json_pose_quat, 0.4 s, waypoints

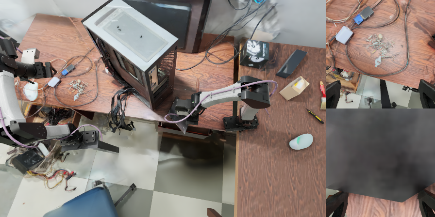R 66 -197 11, 1 -5 -100, 98 -20 2, 80. L 274 518 292, 43 -1 -90, 2 -100 2, 90. Camera -192 -10 959, 32 -2 -95, -10 -99 -1
{"right": {"position": [0.066, -0.197, 0.011], "rotation": [0.020, 0.775, 0.631, -0.011], "gripper": 0.080}, "left": {"position": [0.274, 0.518, 0.292], "rotation": [0.010, 0.975, 0.011, 0.223], "gripper": 0.090}}

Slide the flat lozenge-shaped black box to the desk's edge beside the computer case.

{"right": {"position": [0.065, -0.189, 0.012], "rotation": [0.005, 0.782, 0.623, -0.004]}}
